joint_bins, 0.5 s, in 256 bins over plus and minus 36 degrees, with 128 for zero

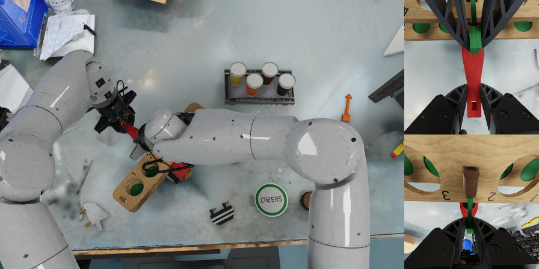R joints 20 -85 -32 -90 -44 -27 24, 445 160 155, 32 39 -86, -77 64 1, 11. L joints -21 -67 59 -60 -48 -31 -65, 489 210 104, -17 -19 -97, -76 65 0, 24. Camera 120 6 1026, 34 -2 -94, -5 -100 0

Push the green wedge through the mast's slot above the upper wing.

128 130 127 123 128 132 130 0 128 128 128 128 128 128 128 0
